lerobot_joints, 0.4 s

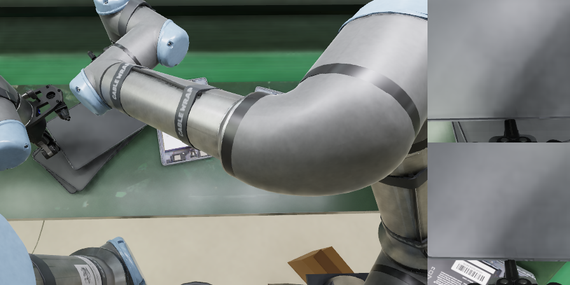R joints -39 -129 -78 -64 90 -77, 554 166 51, 0 -1 -100, 79 61 -1, 0. L joints -58 -87 -136 -47 90 83, 382 385 54, 0 0 -100, -79 -62 0, 0. Camera 80 -4 747, 41 -2 -91, -2 -100 1
{"right_j1.pos": -39.1, "right_j2.pos": -128.7, "right_j3.pos": -77.7, "right_j4.pos": -64.1, "right_j5.pos": 89.8, "right_j6.pos": -77.2, "right_grip.pos": 0, "left_j1.pos": -58.2, "left_j2.pos": -87.4, "left_j3.pos": -135.5, "left_j4.pos": -47.2, "left_j5.pos": 90.3, "left_j6.pos": 83.4, "left_grip.pos": 0}

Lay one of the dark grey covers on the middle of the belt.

{"right_j1.pos": -41.7, "right_j2.pos": -128.0, "right_j3.pos": -78.4, "right_j4.pos": -64.0, "right_j5.pos": 89.9, "right_j6.pos": -76.6, "right_grip.pos": 0, "left_j1.pos": -63.4, "left_j2.pos": -91.3, "left_j3.pos": -131.6, "left_j4.pos": -47.0, "left_j5.pos": 90.2, "left_j6.pos": 82.0, "left_grip.pos": 0}
